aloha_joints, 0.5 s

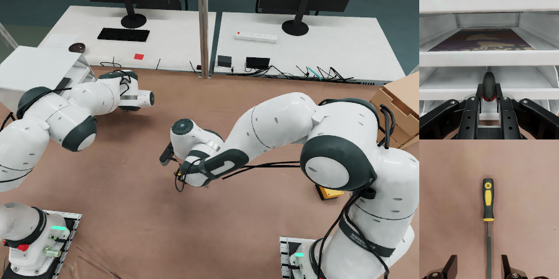R joints 36 25 25 -121 -16 143 0, 273 -20 74, -3 0 -100, 94 -33 -3, 50. L joints -43 60 29 -88 48 103 -135, 641 552 95, 7 97 -21, 100 -8 -2, 21. Camera -112 -145 989, 53 6 -84, 10 -100 0
[-0.752, 1.053, 0.507, -1.527, 0.839, 1.802, -2.352, 0.24, 0.627, 0.441, 0.432, -2.111, -0.273, 2.491, 0.006, 0.57]

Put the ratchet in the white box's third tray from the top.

[-0.722, 0.988, 0.540, -1.660, 0.891, 1.944, -2.392, 0.00, 0.644, 0.442, 0.419, -2.107, -0.325, 2.498, 0.045, 0.57]
